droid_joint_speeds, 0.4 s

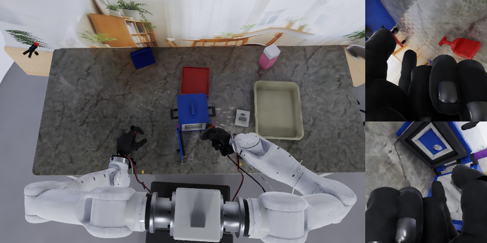R joints -72 -35 32 -113 59 31 -12, 332 -39 113, 14 99 -6, -27 9 96, 22, tips -8 -128 210, -1 -151 198, -25 -123 111, 3 -113 108, 6 -116 93. L joints 81 -23 -12 -101 -9 0 64, 338 234 73, 43 -87 -22, 89 45 -6, 22, tips 18 139 196, 28 166 187, -4 137 98, 19 125 96, 23 129 78. Camera -14 32 1277, 34 2 -94, 4 -100 0

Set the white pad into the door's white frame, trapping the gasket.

[0.16, 0.11, -0.10, 0.02, -0.38, -0.06, 0.25, 0.74, 0.000, 0.000, 0.000, 0.000, 0.000, 0.000, 0.000, 0.000, 0.000, 0.000, 0.000, 0.000, 0.000, 0.000, 0.000, 0.04, 0.03, -0.06, 0.11, -0.22, 0.19, 0.14, 0.73, 0.000, 0.000, 0.000, 0.000, 0.000, 0.000, 0.000, 0.000, 0.000, 0.000, 0.000, 0.000, 0.000, 0.000, 0.000]
